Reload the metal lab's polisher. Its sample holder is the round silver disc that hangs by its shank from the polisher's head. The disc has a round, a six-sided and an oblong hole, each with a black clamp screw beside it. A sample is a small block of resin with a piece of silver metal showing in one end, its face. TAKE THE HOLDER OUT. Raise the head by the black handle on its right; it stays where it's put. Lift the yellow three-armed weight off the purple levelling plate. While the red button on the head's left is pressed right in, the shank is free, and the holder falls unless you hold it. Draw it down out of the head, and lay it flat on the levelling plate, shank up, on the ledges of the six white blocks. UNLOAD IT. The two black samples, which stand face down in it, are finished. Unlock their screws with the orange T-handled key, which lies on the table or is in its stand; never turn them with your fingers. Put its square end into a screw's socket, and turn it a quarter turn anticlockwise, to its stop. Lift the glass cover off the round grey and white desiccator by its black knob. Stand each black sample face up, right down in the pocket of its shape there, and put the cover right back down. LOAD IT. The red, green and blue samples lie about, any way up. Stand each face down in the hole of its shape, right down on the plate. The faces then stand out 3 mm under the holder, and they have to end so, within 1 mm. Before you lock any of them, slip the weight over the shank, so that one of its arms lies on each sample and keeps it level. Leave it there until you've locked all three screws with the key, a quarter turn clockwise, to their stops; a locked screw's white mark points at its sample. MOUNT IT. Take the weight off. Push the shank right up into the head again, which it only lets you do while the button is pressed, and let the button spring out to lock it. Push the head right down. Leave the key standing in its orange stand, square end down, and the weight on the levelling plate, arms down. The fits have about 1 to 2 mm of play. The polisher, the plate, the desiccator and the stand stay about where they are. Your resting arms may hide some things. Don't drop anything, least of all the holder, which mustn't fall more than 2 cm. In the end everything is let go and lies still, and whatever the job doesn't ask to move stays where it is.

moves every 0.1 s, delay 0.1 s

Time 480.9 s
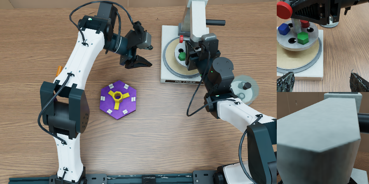C571 R548677353471512595596499530046 L506677333582557490493493401061

R511527459489500498500 L435546466512505551500
R512527457488500498500 L432549464508503553500
R512530462486500502500 L439549467505502548500
R512532468485501506500 L446547472504502544500
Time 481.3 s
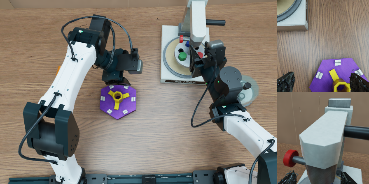C571 R550669343471508595596499529046 L488687319546588494491497400061

R515535479483502518500 L464545482503502533500
R515538487482503528500 L476543491503502524500
R514542496480503538500 L487534497501501515500
R513543500480503545500 L493526498500500510500
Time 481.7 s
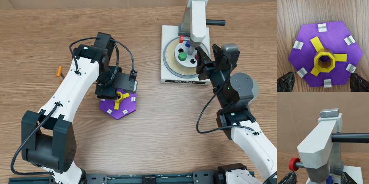C571 R555662340473502596594522526046 L480699313523597495489497401061

R513543503479503549500 L497516501500500506500
R513549505477503551500 L498512500500499505500
R513548506477503553500 L499509501500499504500
R514545508477503554500 L499508500499499504500
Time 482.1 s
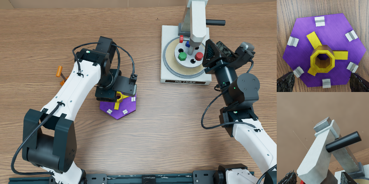C571 R559658342477492597572565523046 L480701313521598496489498401061

R515544509478504554500 L500506501499499504500
R516540511479504554500 L500506501500500503500
R514535516482505549500 L500506501500500503500
R514534521483505544500 L500506501500500503500
